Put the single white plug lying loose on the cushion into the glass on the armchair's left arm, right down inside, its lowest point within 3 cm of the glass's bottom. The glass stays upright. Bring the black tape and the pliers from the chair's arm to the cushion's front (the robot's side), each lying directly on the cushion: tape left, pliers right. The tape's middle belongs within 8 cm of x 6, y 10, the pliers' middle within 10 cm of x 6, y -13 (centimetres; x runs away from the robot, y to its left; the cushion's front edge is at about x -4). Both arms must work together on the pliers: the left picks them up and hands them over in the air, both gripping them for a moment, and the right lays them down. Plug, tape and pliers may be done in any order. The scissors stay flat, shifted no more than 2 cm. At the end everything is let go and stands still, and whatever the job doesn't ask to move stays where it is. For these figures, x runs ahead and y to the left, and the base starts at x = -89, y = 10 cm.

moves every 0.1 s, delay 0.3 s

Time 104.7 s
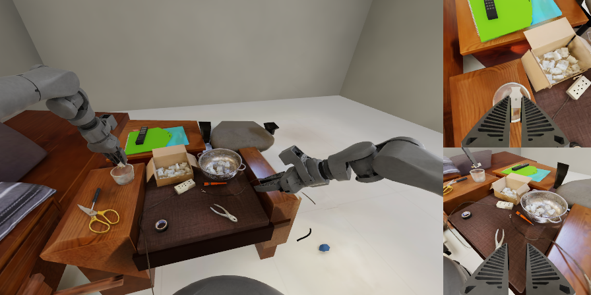C532 R535619377441568544560501580035e624565269 L388619409500593536600500499020e403513305 E500533

Le503498502
hold
L500495504
L501498502
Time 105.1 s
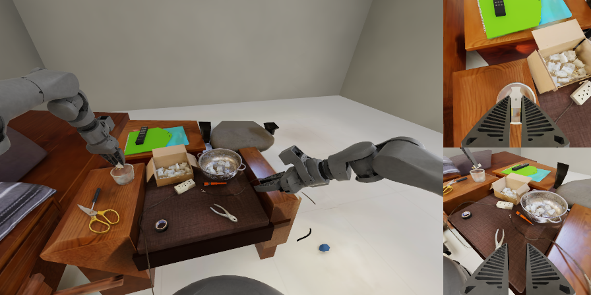C532 R535619377441568544560501580035e624565269 L387621408500594535600499503020e405513307 E500533

hold
hold
hold
hold
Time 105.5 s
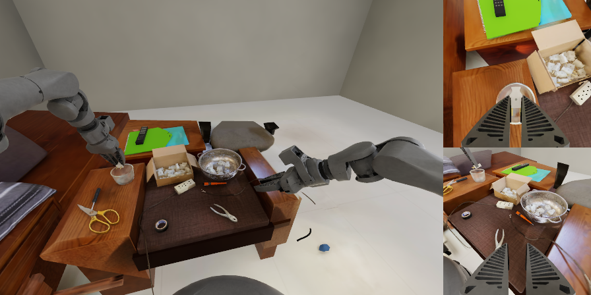C532 R535619377441568544560501580035e624565269 L387620409500593536600499503020e405513307 E500533

hold
hold
hold
L500508500
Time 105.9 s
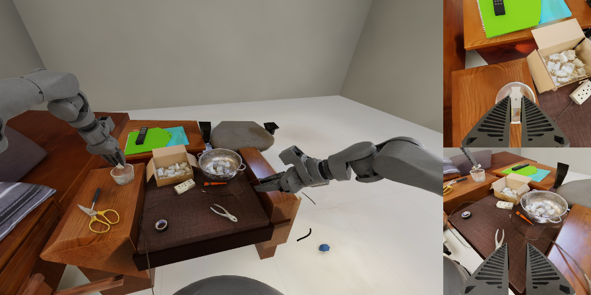C532 R535619377441568544560501580035e624565269 L387620409500593536600499503020e405514307 E500533

L500517500
L500522498
L499520498
L499518498e506507506
L500518499
L500511503
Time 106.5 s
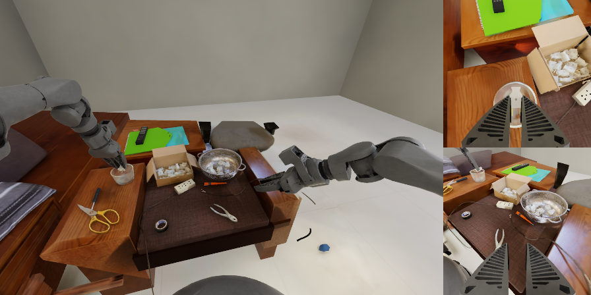C532 R535619377441568544560501580035e624565269 L387626409500593536600499503020e406515308 E500533

L501512501
L501510498
L501505499
L500502499
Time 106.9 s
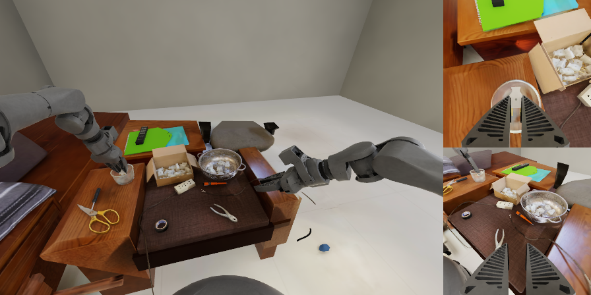C532 R535619377441568544560501580035e624565269 L387632409500593536600499503020e407517309 E500533

L500502499
L500502499
L500502499
hold
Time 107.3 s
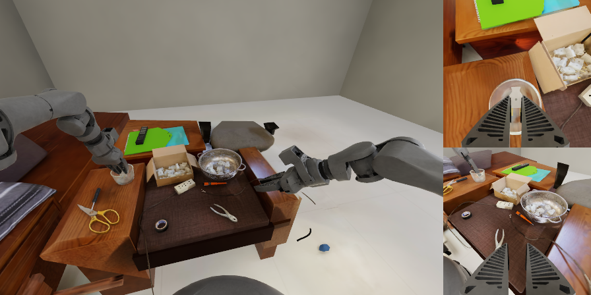C532 R535619377441568544560501580035e624565269 L387633409500593536600499503020e407518309 E500533

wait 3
L500500500499500501514
L500500500499500501509
L501500499500500500506
hold
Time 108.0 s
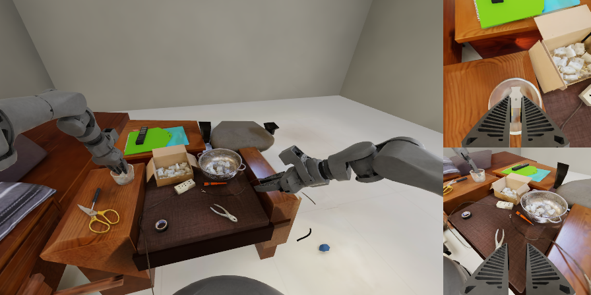C532 R535619377441568544560501580035e624565269 L387633409499593536600500503023e407518309 E500533

hold
hold
L500491501
L500484500
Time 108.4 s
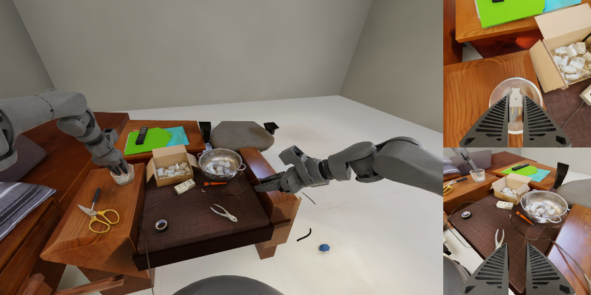C532 R535619377441568544560501580035e624565269 L387633409499594535600500503029e407518309 E500533

L500479501
L500478500
L500473501
L500469501
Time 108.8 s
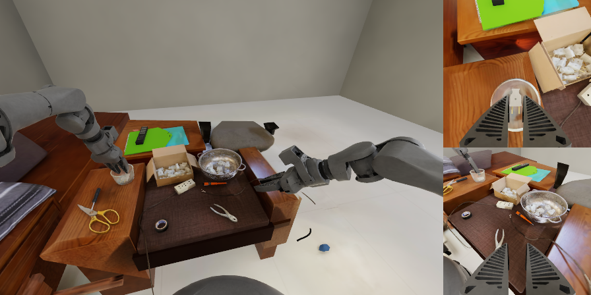C532 R535619377441568544560501580035e624565269 L387628409499594535600500503029e407515308 E500533

L501464496
L502461490
L503471481
L504482475e474491472
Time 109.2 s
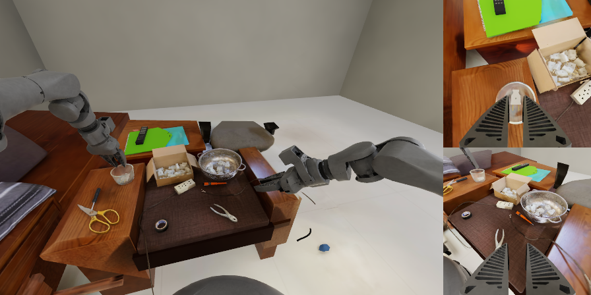C532 R535619377441568544560501580035e624565269 L388617408499594535600500503029e404511306 E500533

L502491469e473494469
L502488471
L502490473
L502492475
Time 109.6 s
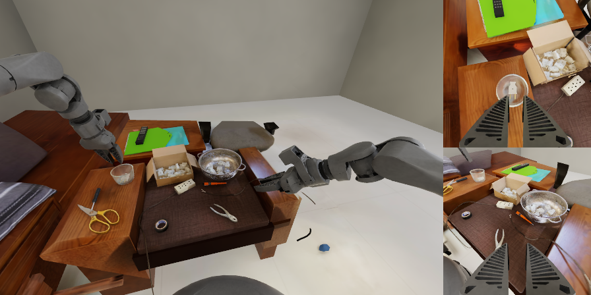C532 R535619377441568544560501580035e624565269 L390609399500594535600499503029e396507296 E500533

L502494481
L501495486
L500497493
L499499498e500495498
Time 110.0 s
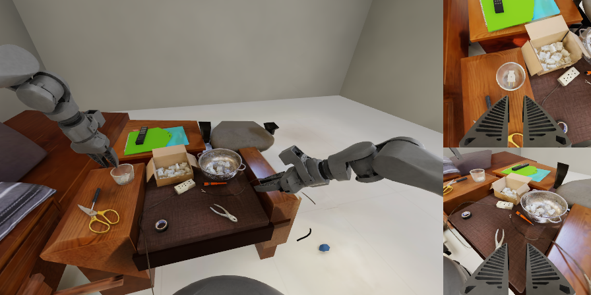C532 R535619377441568544560501580035e624565269 L392606389499594535600500503029e389506286 E500533

Le501495501
L501493505
L502497503
hold
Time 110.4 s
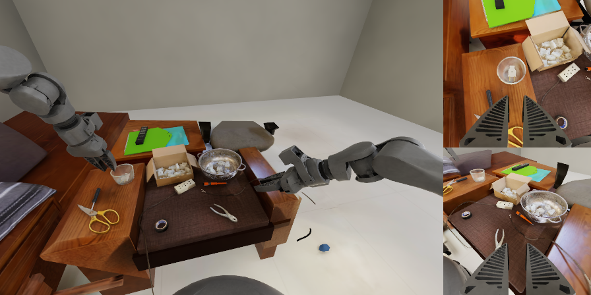C532 R535619377441568544560501580035e624565269 L392606386499594535600500503029e387506283 E500533

hold
hold
hold
hold
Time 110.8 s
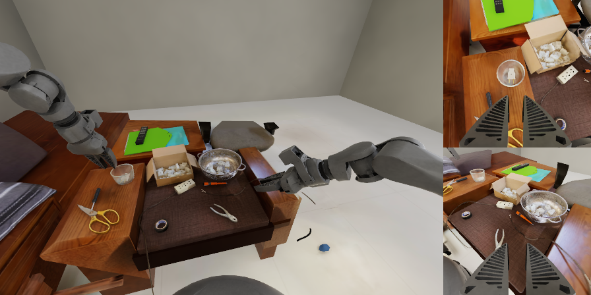C532 R535619377441568544560501580035e624565269 L392606387499594535600500503029e387505283 E500533

hold
hold
hold
hold
hold
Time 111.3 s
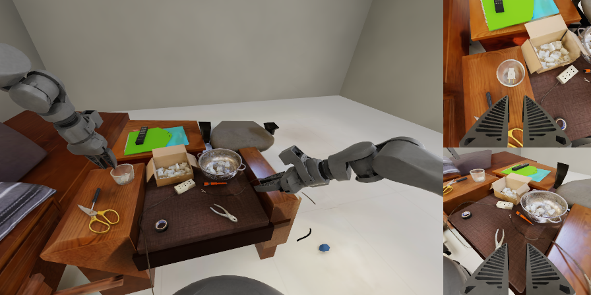C532 R535619377441568544560501580035e624565269 L392606387499594535600500503029e387505283 E500533

hold
hold
hold
hold
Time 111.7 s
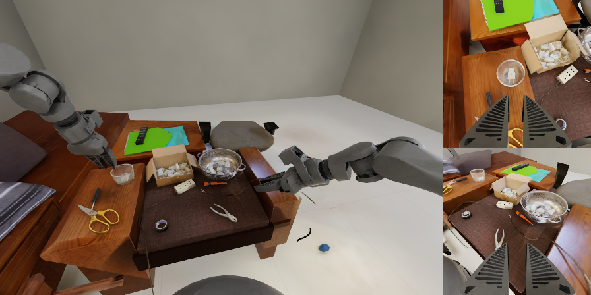C532 R535619377441568544560501580035e624565269 L392606387499594535600500503029e387505283 E500533

hold
hold
hold
hold
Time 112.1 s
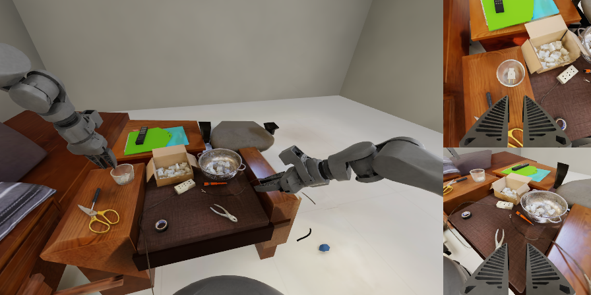C532 R535619377441568544560501580035e624565269 L392606387499594535600500503029e387505283 E500533

done
